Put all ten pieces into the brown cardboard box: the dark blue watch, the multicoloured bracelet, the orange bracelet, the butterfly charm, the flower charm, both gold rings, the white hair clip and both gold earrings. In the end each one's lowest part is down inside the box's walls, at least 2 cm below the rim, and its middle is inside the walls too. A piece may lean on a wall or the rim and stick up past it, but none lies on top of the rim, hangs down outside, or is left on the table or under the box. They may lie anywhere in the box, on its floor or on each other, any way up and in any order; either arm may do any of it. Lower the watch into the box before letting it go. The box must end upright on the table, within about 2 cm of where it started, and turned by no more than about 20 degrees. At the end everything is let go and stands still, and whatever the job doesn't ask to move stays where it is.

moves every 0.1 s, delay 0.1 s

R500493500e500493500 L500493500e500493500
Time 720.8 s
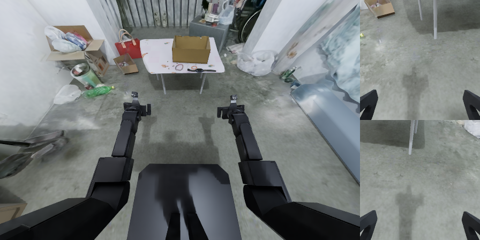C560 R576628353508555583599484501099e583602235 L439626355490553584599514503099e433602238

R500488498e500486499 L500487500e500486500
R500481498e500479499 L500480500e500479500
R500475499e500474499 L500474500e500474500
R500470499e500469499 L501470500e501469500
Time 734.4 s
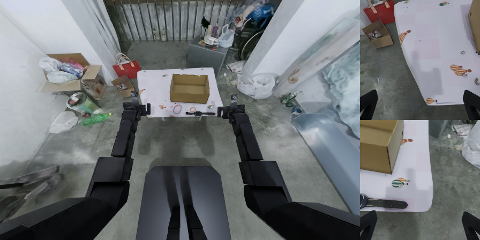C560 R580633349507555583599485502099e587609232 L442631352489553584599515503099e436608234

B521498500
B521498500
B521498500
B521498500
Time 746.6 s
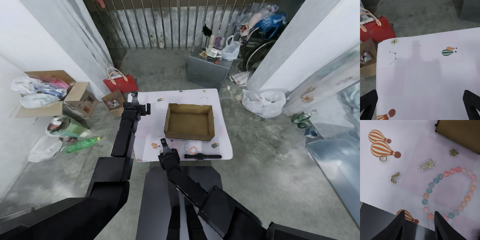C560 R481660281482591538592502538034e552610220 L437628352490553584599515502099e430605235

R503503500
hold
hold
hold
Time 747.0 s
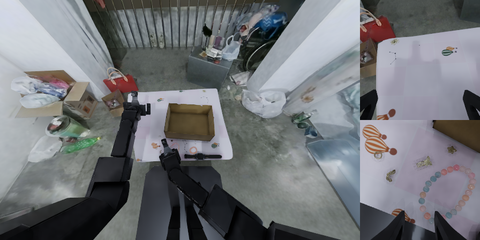C560 R482661281483591538592500539034e553610220 L437628352490553584599515502099e430605235

hold
R499508502
R499514504
R500516505
R498512505
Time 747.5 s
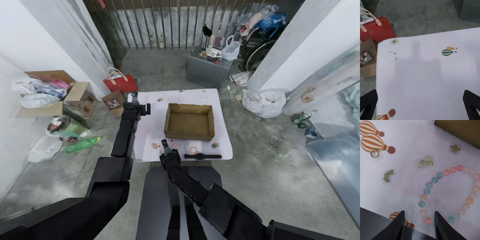C560 R482665281483591538592500540034e553610221 L437628352490553584599515502099e430605235

R497508506e497499512
R495505506e497499513
R494500506
R496502502
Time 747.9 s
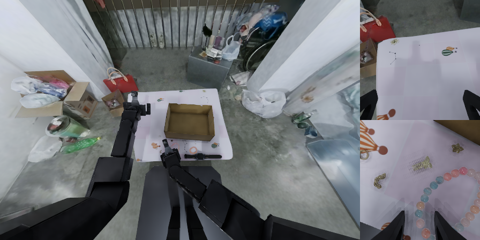C560 R482669284484591538592500539034e553610225 L437628352490553584599515502099e430605235

R496504500
R496505501
R496504503
R496503503500501501466e498499509
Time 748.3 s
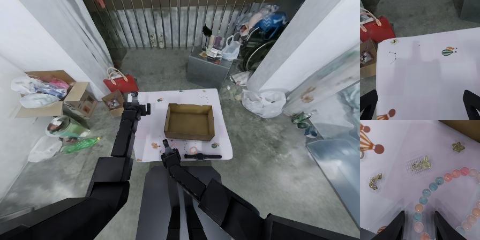C560 R482671284484591538592500539034e553610226 L437628352490553584599515502099e430605235

R496503502499500500466e498499509
R500500500500500500480 B500500500
R500500500500500500490
R502501498501500500491
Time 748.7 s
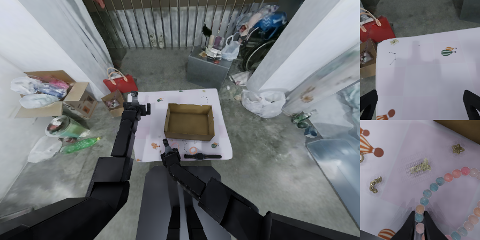C560 R482671284483591537592501538010e553609227 L437628352490553584599515502099e430605235

R502500497500500500491
R502500498
R501500499
R501501498
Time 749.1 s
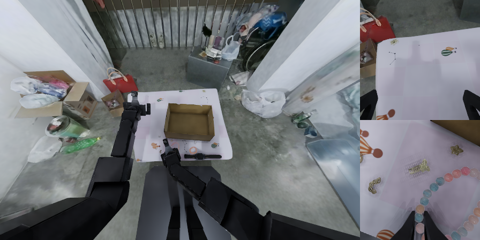C560 R482671285483591538592501538010e553609227 L437628352490553584599515502099e430605235

R501501498
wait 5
R501482497
R502465494
R501446497502501502491
R495436497502500504491
R494433505502500506491
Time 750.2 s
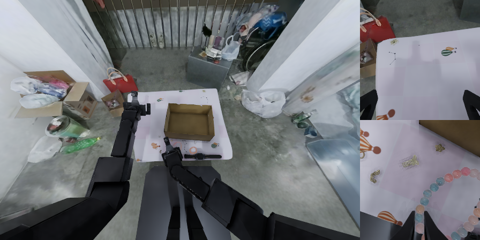C560 R486660283488593536592498538010e556610227 L437628352490553584599515502099e430605235

R498434512503500505491
R503443529504500503491
R502449546505500504491
R504464553505501503491
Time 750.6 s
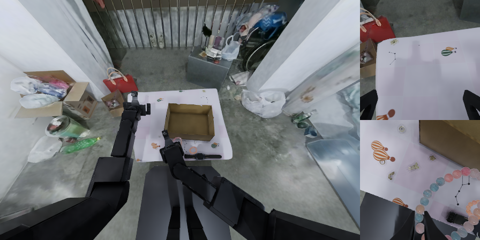C560 R486641286486593534592500539010e558609231 L437628352490553584599515502099e430605235

R506478548503502503491
R506489540
R506498540e503492531
R507505542e503491532
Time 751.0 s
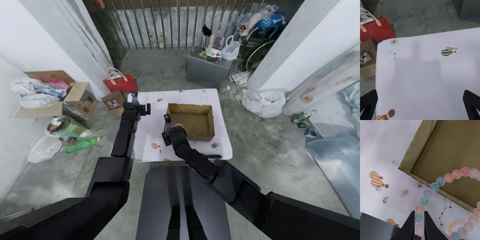C560 R487633303482591537592502540010e559607243 L437628352490553584599515502099e430605235

R509508542
R510514538
R510519536
R509520535
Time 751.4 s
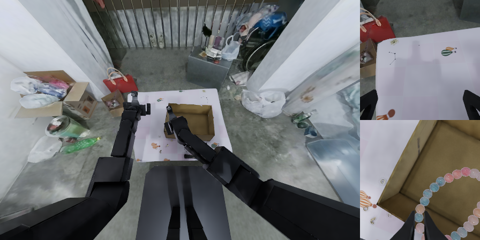C560 R489637317482591538592502540010e559604254 L437628352490553584599515502099e430605235

R507523532
R504525529e495491521
R501528525e493491520
R500529522
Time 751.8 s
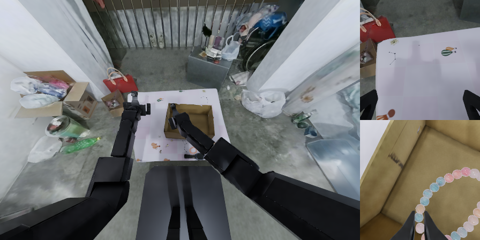C560 R493648329483591538592501538010e560601260 L437628352490553584599515502099e430605235

R496529516
R493526509
R494519509
R494513509
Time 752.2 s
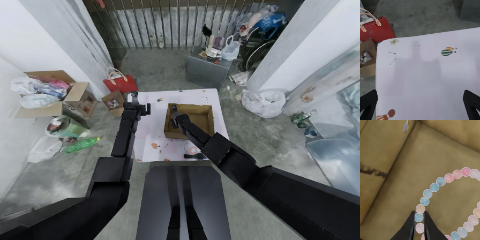C560 R495660335484591538592500539010e557599265 L437628352490553584599515502099e430605235

R493510507
R491507505
R490505504e492494510
R490502505e493493511
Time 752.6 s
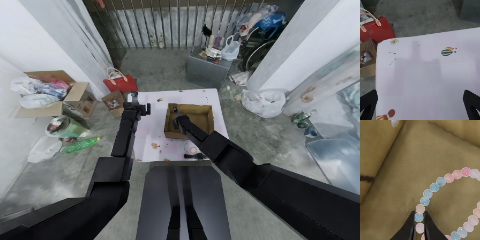C560 R496666336484591537593501538010e555598267 L437628352490553584599515502099e430605235

R491500506
R492502503
R490504501
R488501501
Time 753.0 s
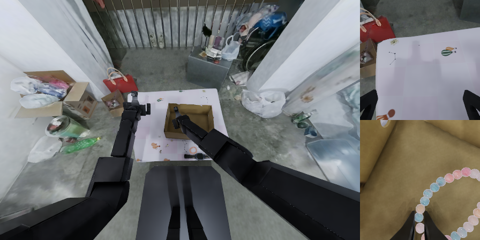C560 R497668338485591538593500537010e555597269 L437628352490553584599515502099e430605235

R486496502500499501519
R487493502500499501519
R487493501501499502516
R487494501
